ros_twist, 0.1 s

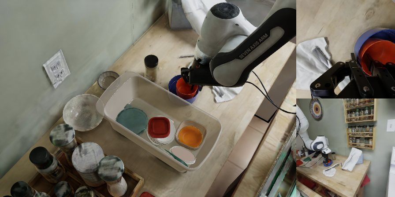R 428 32 40, 6 4 -100, 83 55 8, 26. Camera 233 581 869, 31 -42 -85, -80 -59 0

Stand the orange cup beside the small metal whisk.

twist: {linear: {x: 0.003, y: 0.004, z: 0.151}, angular: {x: -0.10, y: 0.16, z: 0.03}}
gripper: {position: 0.026}
